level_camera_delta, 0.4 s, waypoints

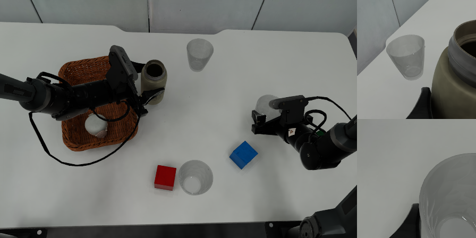R 303 638 367, -18 57 80, 98 -1 22, 80. L -28 546 398, 79 30 53, 50 18 -85, 66. Camera 701, 6 88 47, 100 -7 0

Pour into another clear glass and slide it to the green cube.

R557497504501519501460 L500500500500500500459
